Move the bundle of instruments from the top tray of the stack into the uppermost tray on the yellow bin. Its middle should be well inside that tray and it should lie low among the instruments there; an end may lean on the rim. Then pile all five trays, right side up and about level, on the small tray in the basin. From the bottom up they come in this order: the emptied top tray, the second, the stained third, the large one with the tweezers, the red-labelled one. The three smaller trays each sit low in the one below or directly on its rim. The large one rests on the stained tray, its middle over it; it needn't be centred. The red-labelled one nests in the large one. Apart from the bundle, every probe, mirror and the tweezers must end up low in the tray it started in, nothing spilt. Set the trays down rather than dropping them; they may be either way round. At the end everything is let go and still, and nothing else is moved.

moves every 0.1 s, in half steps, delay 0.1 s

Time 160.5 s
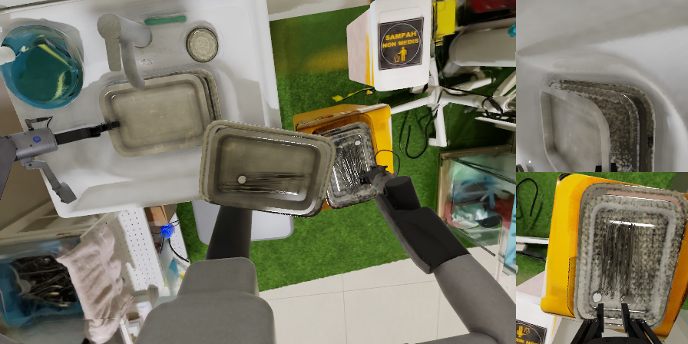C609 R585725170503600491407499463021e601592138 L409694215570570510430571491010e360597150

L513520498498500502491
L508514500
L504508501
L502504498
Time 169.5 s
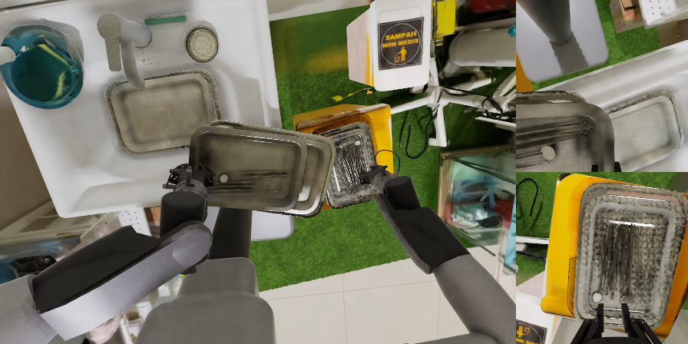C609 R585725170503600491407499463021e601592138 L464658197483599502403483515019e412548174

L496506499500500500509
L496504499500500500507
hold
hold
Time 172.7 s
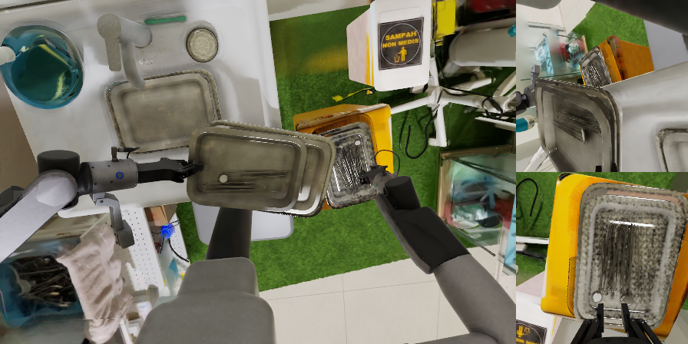C609 R585725170503600491407499463021e601592138 L468660197574566488435575511009e365582158

L489474504497498483491
L489474506499498486491
L491480506500498490491
L497486506499500494491
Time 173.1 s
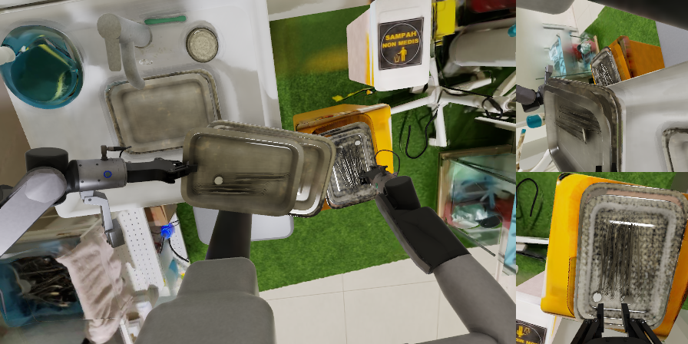C609 R585725170503600491407499463021e601592138 L465657197580559487442581509009e363584156

L501490504
L504494503
L504494501
L506492501
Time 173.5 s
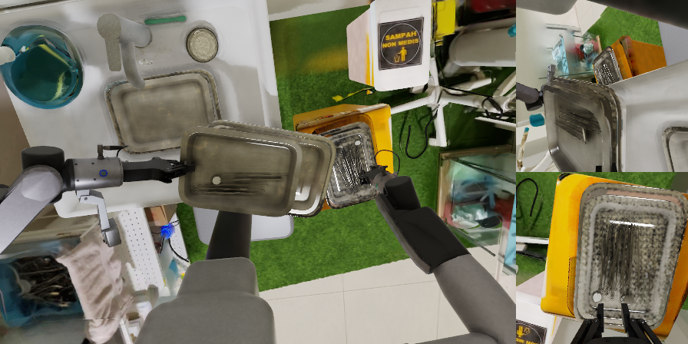C609 R585725170503600491407499463021e601592138 L464657197580558487443582509009e362584155

L506492501
L506492503
L504492503
L504492501
L504492501
L506492503
L506492503
L504492503
L489492502500496498491
L475494503
L440496505500490498491
L415496507500486498491
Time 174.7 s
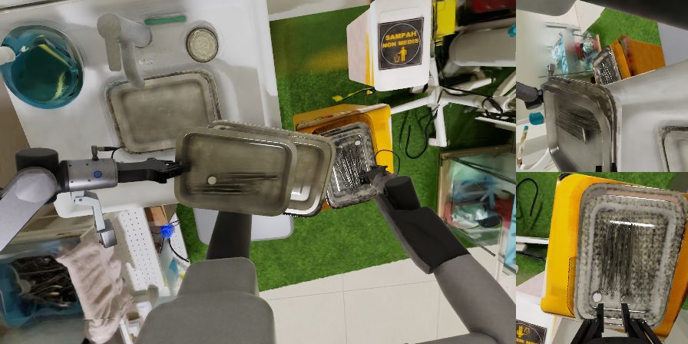C609 R585725170503600491407499463021e601592138 L460657197581558488443582508009e360584151

L393496508500482498491
L387494507500482498491
L380496510502480500491
L380496510502478498491
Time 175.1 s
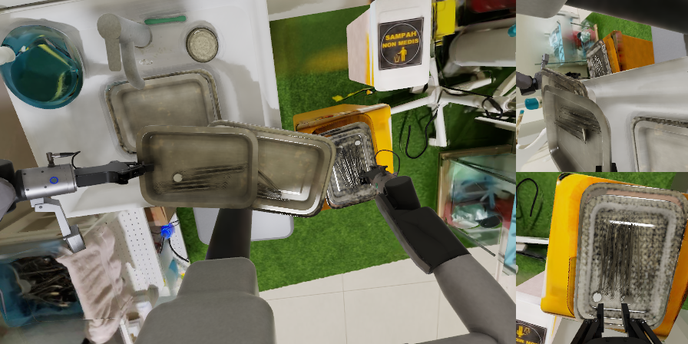C609 R585725170503600491407499463021e601592138 L439657197581558497442581502009e353585137

L380494512500480498491
L380496512500480498491
L390506510502482498491
L399516506502486498491
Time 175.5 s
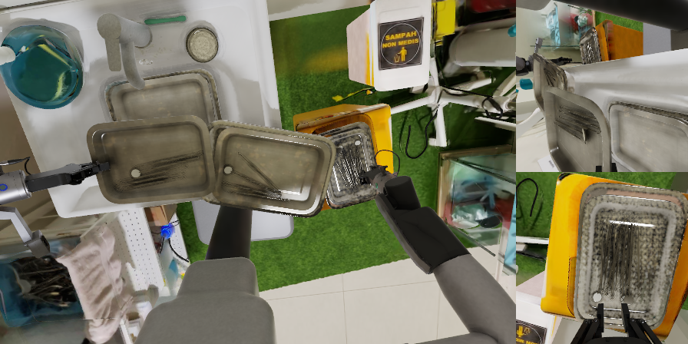C609 R585725170503600491407499463021e601592138 L414658199581558507442581495009e350586126

L428534503500492502491
L451550503499496506491
L489562506498498510491
L512564514498500512491
